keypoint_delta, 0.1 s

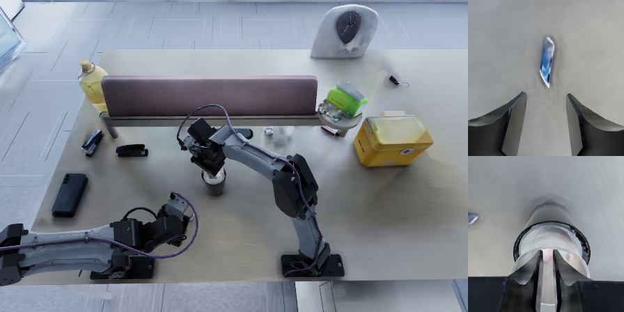R -79 841 475, -33 93 17, 50 2 87, 11. L -183 893 294, 34 71 62, 88 0 -48, 46. Camera 954, 0 84 55, 100 0 0

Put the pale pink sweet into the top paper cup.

R502494499502499513492498495 L500500500496500503504500498
